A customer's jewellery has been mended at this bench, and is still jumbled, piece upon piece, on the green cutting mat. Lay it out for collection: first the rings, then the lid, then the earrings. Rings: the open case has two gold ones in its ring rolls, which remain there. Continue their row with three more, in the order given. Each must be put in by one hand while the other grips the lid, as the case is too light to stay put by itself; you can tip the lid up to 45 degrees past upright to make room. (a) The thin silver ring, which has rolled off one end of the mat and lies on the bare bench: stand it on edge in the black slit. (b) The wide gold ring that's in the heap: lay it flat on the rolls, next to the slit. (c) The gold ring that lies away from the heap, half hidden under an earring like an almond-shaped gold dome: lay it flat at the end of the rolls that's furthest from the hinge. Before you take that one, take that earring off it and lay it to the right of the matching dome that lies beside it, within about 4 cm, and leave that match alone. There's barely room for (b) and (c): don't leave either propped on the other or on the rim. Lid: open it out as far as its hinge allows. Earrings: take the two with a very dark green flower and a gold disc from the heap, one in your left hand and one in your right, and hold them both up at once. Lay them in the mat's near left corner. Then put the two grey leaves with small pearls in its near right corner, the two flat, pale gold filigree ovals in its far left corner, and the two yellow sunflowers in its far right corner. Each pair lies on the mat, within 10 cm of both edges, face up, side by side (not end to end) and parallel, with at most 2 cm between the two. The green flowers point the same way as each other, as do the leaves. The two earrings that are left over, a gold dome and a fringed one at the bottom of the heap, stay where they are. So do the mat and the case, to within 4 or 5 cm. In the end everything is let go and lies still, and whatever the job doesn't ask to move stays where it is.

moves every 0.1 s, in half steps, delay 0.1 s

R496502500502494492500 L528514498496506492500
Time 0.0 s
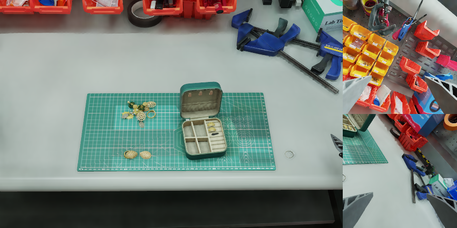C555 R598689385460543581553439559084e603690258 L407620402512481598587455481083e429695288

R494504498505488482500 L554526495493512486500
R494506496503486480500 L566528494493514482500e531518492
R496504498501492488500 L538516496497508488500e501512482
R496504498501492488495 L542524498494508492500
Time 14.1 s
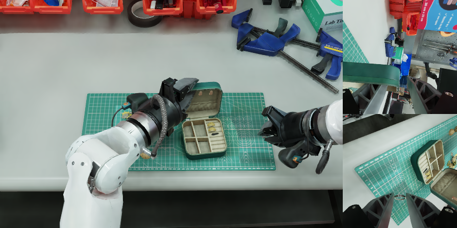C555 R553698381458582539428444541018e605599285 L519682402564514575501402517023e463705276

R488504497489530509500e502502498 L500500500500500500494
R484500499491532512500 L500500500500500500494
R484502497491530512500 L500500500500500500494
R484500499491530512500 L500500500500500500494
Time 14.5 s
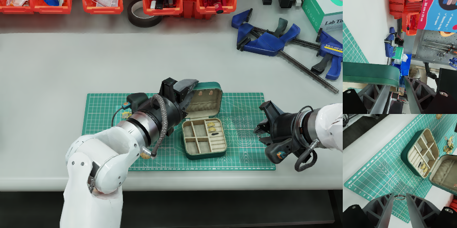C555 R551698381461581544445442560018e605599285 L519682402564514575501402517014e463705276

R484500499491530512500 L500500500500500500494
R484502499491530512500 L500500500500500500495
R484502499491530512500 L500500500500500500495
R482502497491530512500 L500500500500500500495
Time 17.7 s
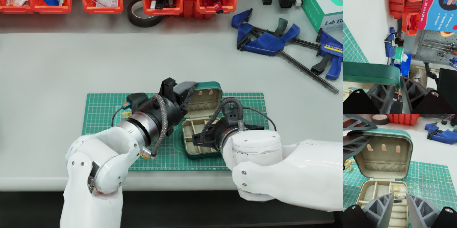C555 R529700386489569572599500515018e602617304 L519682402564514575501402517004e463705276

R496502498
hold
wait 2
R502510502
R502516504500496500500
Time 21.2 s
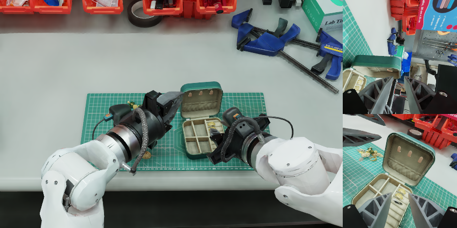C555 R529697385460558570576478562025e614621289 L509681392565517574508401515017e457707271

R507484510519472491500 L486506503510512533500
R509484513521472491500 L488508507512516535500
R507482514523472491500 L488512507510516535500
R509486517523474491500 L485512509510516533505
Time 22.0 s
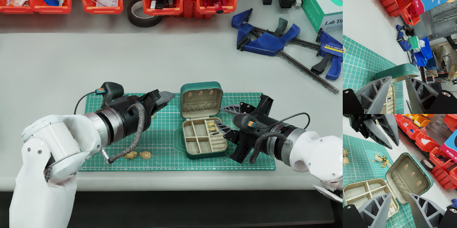C555 R530691389436542564540447575025e618625284 L503686394569538562554416492021e436699284

R509490515527476491500 L488514507512520531500
R509490515526476493500 L485516509512520529500e440454531
R507488516528476494500 L485514509510522529500e434446532
R507488516529478492500 L481520509510522533505
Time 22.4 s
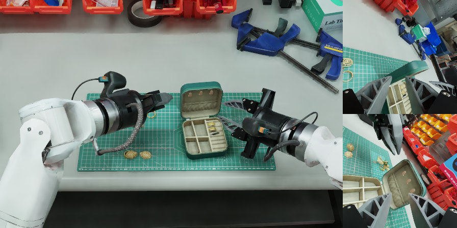C555 R531688391426533559524431568025e617625286 L501688395569547554567431475021e425690291

R505486518531480492500 L486516507510524529505
R505484518530480494500 L486516507511524527500e428416530
R505486516530480496500 L479520511510524529500
R505484518532480496500 L481522509510526529500
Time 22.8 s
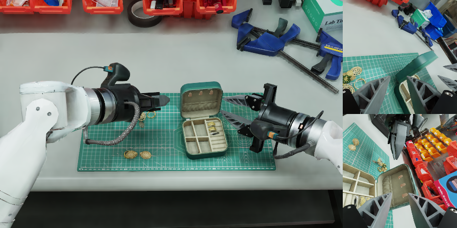C555 R532686393418523553511416553025e615627291 L499691397569556546572447456025e414676297

R503486516532480496500 L481520509510526529500
R503484518534482498500 L479520509511526527500
R503484518534484498500 L481520509511526527500
R501484516534484498500 L479520509511526525505
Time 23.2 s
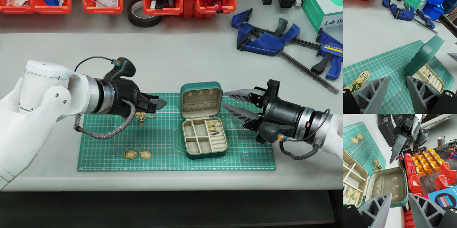C555 R533683396412513545503405532025e611630297 L496694398566565537570465437025e410660303

R501482516534484500500 L483518509509528523505e503426526
R499488512520492499500 L483518509509530523500e508422529
R498494508506498498500 L477520511509530525500
R496492504e487482513 L481520509509530521500
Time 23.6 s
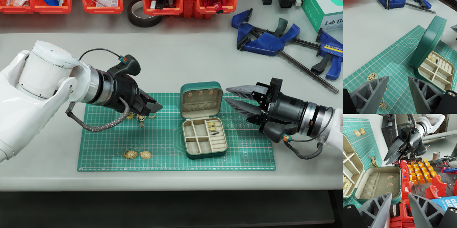C555 R533682397409507541501402518025e609633301 L494697399563573527557480420029e411648309

R496494504e485478515 L481518511509530519500
L481518511509530519500
L483516511509530519500
R502494502 L488510507503518512500
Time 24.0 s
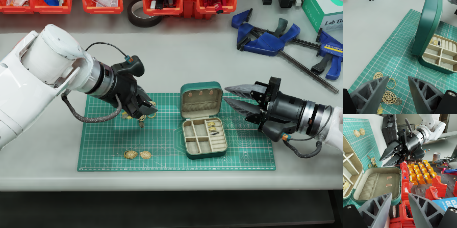C555 R532681398409507540501402518025e607631303 L492700400559579517538492408029e417641313

R502498500 L488508507504514508505
Re487482511 L488510507505522510505
Re485480513 L488512507503520510500
L489510509505520510500
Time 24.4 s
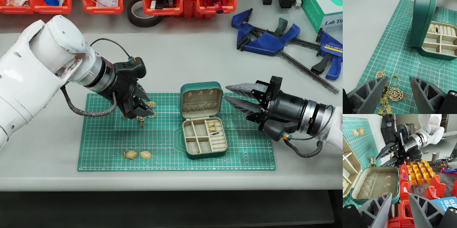C555 R533681398409507540500402518025e606630304 L490702401556582510522497403034e425638318

L488512507505524510500
L490510507504520508500
L490506507502508504500
L494500504
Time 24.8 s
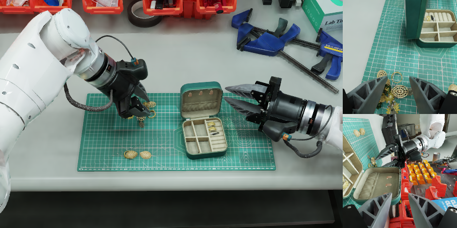C555 R533681398409507540500402518025e606629304 L489704402553584506511500401034e431637320

hold
hold
hold
hold
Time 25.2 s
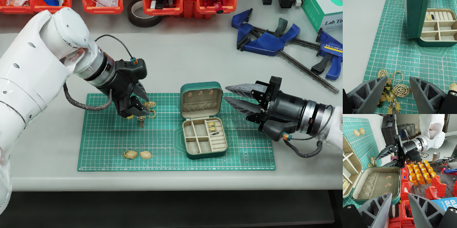C555 R533681398409507540500402518025e605629305 L489704402553584506511500401034e433637320

R484502505502500502500 L504518504500506502495
R469502510506500502500 L512534507500512502495
R463506510 L510540505500508502494
R465504512504500500500 L500532504500502500500
R469504512 L498520502
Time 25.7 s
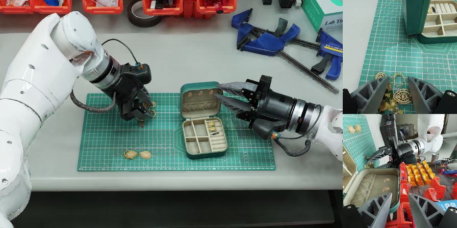C555 R526682400409505541501401514025e602630308 L490710403553585503505501400027e438640322

R471504510e473490525 L502514500
R477502511e473488523 L502506500500500500495
R482506507 L500504500500500500495
R494504504500500500495 L500502500500500500494
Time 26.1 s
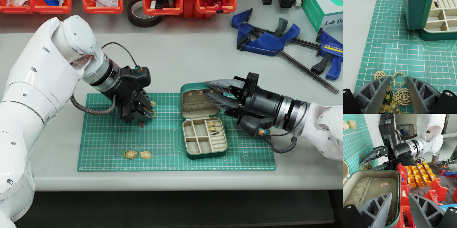C555 R521682402409504541502401514025e598629311 L491711403553585503505500400023e439641322

R498504500498498500495 L500502500500500500494
R502502500498500500494 L500502500500500500494
R500502500500500500494 L500502500500500500495
R500500500500500500494 L500502500500500500495
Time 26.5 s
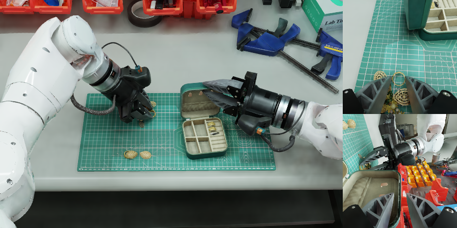C555 R521682402408504540502401514017e598629312 L491711403553585503505500400021e439641322

R502502500500500500494 L500502500500500500507
R502502500500500500494
R500500500500500500495
R500500500500500500495
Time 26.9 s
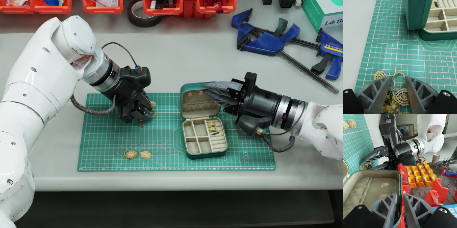C555 R521682402408504540502401514007e598629312 L491711403553585503505500400021e439641322

R500500500500500500495
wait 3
R500500500500500500507
hold
L500488500
L500476500
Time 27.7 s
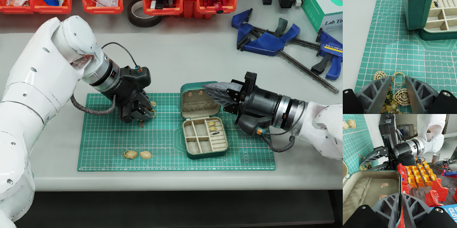C555 R521682402408504540502401514004e597628312 L491711403553585503505500400021e439640322

R500502506492500498500 L500460500
R499504512484500497500 L500450502
R497506518480498495500e471478516 L500466502
R495508522476498495500e465478522 L502484502
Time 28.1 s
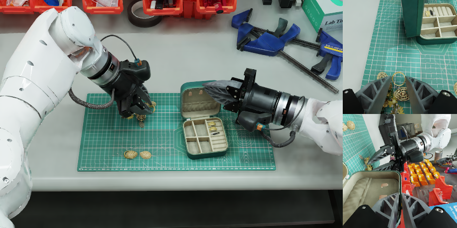C555 R520683405408511539500404527004e594627314 L490705403552585503505500400021e438638322

R495512524472498492500 L502494500
R495512524470498492500 L502494500
R495514524472498492500 L502494500e506488500
R495514522476500493500 L502494500e506488500
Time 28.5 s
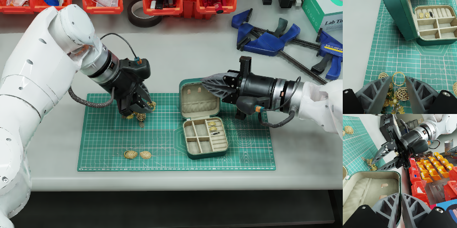C555 R519686410409523534495412547004e591627317 L491704403553585503505500400021e438637322

R499508514482500497500 L494498500
R497508510486498497500e500526504
R497510512484500499500
R497510512484500497500
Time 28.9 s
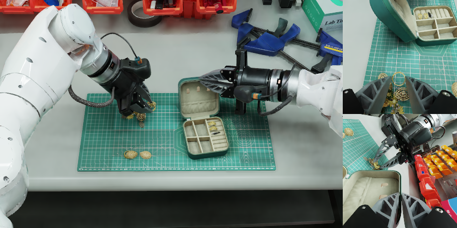C555 R519687412409528531494418556004e591631317 L491704402553585503505500400021e438636322

R498506508490500497500
R498508508490500497500
R497510510484500497500
R496508508490498497500
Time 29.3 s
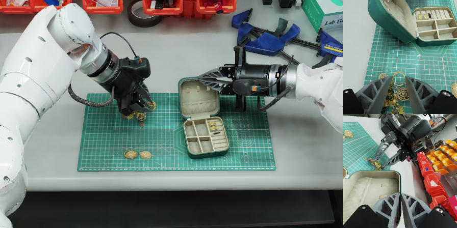C555 R519689413410533528492424564004e588633319 L491704402553585503505500400021e438636322

R498504504
Le510496503
Le510496503
L496502500
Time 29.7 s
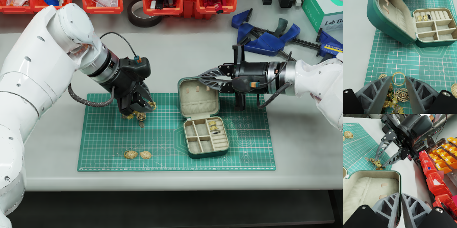C555 R519689414410533527492424565004e586634320 L490704403553585503505500400021e438635322

hold
hold
hold
hold
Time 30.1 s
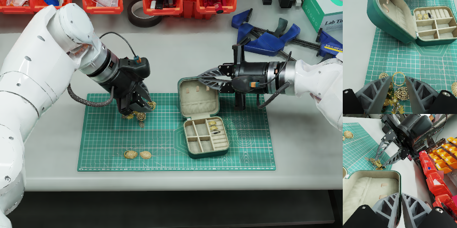C555 R519689414410533527491424565004e586634320 L491704402553585503505500400021e438635322

hold
hold
L515494483500498498500
L530488466500494496500
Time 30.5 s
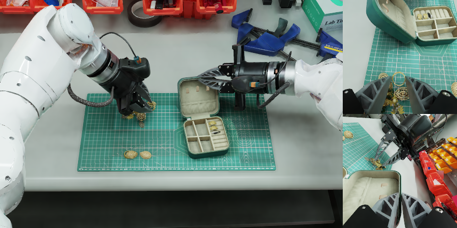C555 R519689414410533527491424565004e586634320 L492703401553585504507500400021e434634320

L539484456500494494500
L543486454500496494500
L542490458500496494500
L544490462500494492500
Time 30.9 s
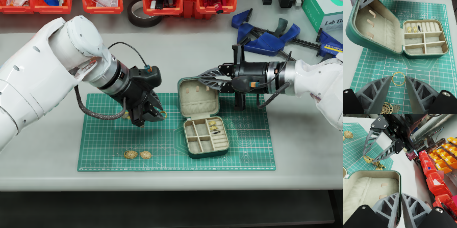C555 R519689414410533527491424565004e586634320 L501701393556582507512501401021e424632317

L546492465500494492500
L548496465500494494500
L550498469500494494500
L552498473500494494500
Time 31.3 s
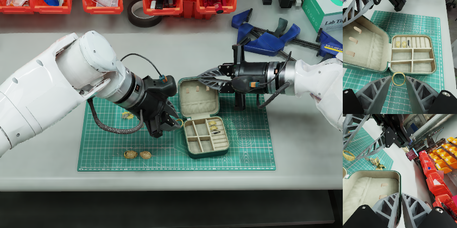C555 R519689414410533527491424565004e586634320 L510700387559580511517501401021e421633315

L551500481
L555502483
L553502489
L544502492
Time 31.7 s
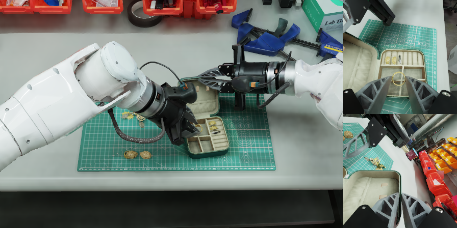C555 R519689414410533527491424565004e586634320 L521700384560579512518501402021e423635316

L532502498
L516502501
L514502501
L516502501
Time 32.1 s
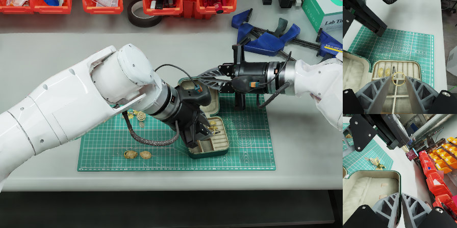C555 R519689414410533527491424565004e586634320 L526701384560579512518501402021e426636318

L518500499
L514500501
L514502501
L514502501
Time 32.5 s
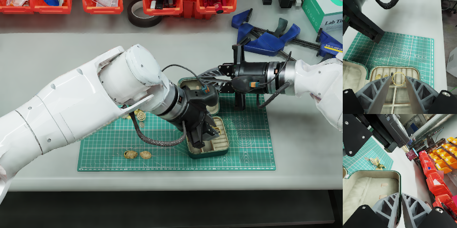C555 R519689414410533527491424565004e586634320 L530701383560579512518501402021e429636319

L512502501
L506500502
hold
hold
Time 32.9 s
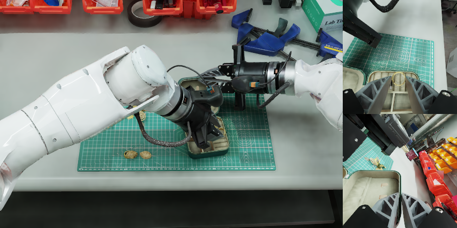C555 R519689414410533527491424565004e586634320 L531701383560579512518501402021e430636319

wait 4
L500506498
L500512498
L498516498
L498514498498502500500
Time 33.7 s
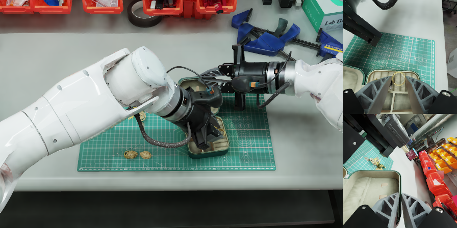C555 R519689414410533527491424565004e586634320 L531703383560579511518500402021e430637319

L496514500
L496514504
L498510500500500500514
L500504500500500500507
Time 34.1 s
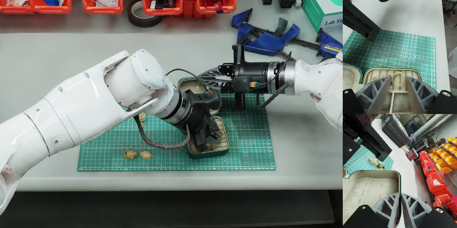C555 R519689414410533527491424565004e586634320 L531705383561579510518499402026e430638320

hold
hold
hold
hold
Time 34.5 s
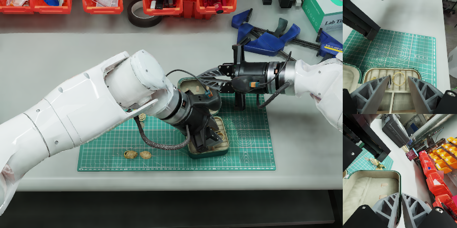C555 R519689414410533527491424565004e586634320 L531705383561579510518499402029e430637319

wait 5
L498476500
L498454500500500504500
L474454497502502508500
L448468491501504510500
L434492490499504510500
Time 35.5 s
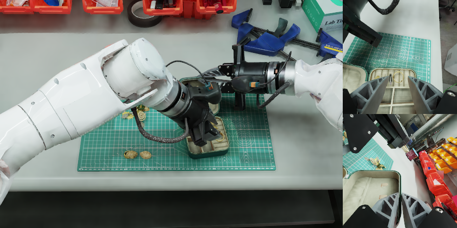C555 R519689414410533527491424565004e586634320 L525698382557582509516500401029e428633319

L442500491500504508500
L445506489500502508500
L444504491500502508500
L445504489500504508504
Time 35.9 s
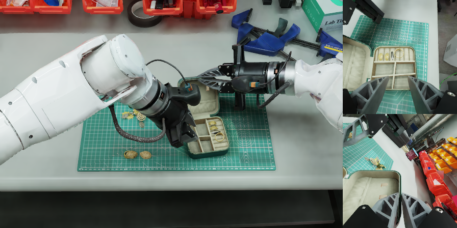C555 R519689414410533527491424565004e586634320 L514698380552585508514500401029e422629316

L446504491500504508500
L446504491500502508500
L445504489500502506500
L445504489500502506500
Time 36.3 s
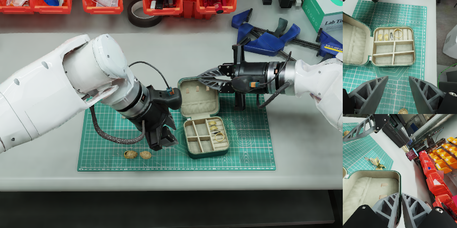C555 R519689414410533527491424565004e586634320 L503699378548588506511501401032e417627312

L444506491498502508500
L447506489498504508500
L444506491500504508500
L448506491500502508500
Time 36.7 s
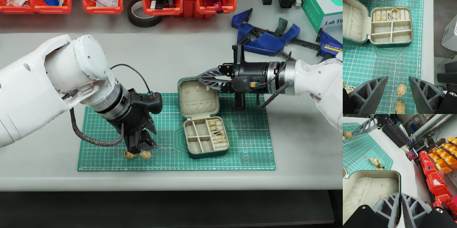C555 R519689414410533527491424565004e586634320 L490701376542591504509500400032e413625309

L458504492
L466504494500502504500
L480502495
L484502497500500502505
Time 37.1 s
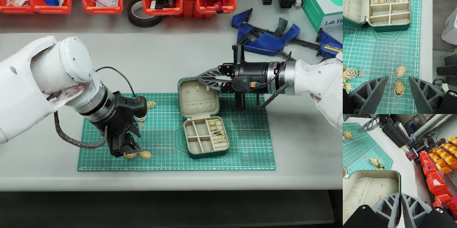C555 R519689414410533527491424565004e586634320 L484701375540592503508501400033e410624307

L482504495500500502505
L482504495500502502500
L486504495
L484504497498500502500
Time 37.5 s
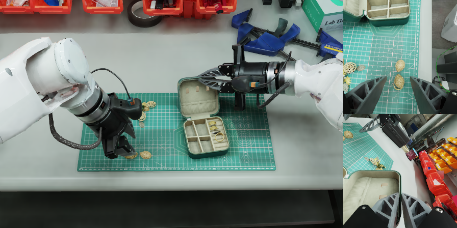C555 R519689414410533527491424565004e586634320 L482702374539592503507501400036e409624306

L484504497
L486502499500500502500
L490500499
L496500498
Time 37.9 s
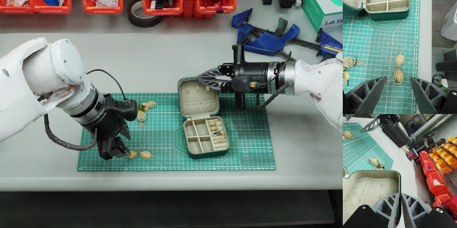C555 R519689414410533527491424565004e586634320 L479703374538593502506500400036e409624306

hold
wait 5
L502514502500516502500
L506530504500530502500
L506540504500528500495
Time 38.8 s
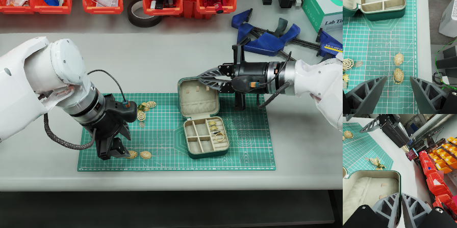C555 R519689414410533527491424565004e586634320 L480706374537593498492501400035e411625308

L504540502498520500495
L502530500498510500500
L502518500
L500508500500500500495
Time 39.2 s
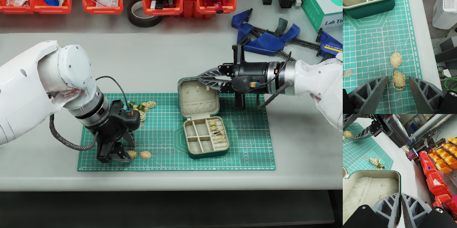C555 R519689414410533527491424565004e586634320 L480711374537593495485500401032e414627310

L500504500500500500495
L500502500500500500494
L500502498500500500494
L502502498500500500494
